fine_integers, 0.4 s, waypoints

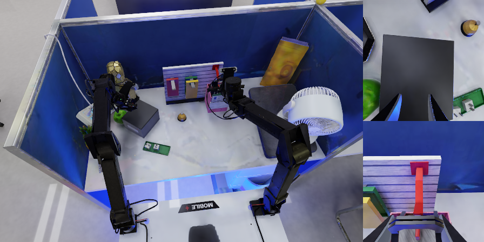R 542 -178 250, 95 2 -32, 2 -100 0, 50. L 506 263 159, 26 -43 -87, -60 -78 21, 31. Camera -131 96 939, 56 -7 -83, -12 -99 0
54244,-17842,24970,-25427,-250,-18297,5015,50629,26341,15934,26159,-8126,5475,3092

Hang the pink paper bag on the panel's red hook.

54271,-17875,25058,-25389,-225,-18348,860,50630,26343,15935,26165,-8126,5487,2976
